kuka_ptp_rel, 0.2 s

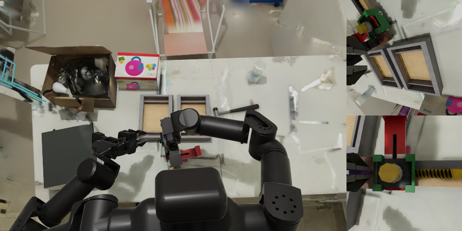R joints -60 -15 89 -87 39 -25 78, 326 44 102, 1 0 -100, -18 98 0, 8. L joints 16 56 -12 -144 156 -27 53, 327 152 225, 38 -54 -75, 86 -11 51, 19. Camera 36 23 1308, 33 0 -94, -3 -100 -1

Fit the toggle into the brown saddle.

R: PTP_REL {A1 0.21, A2 0.33, A3 0.31, A4 0.90, A5 0.50, A6 -0.16, A7 -0.69}
R: GRIP(2.1)
L: GRIP(19.9)
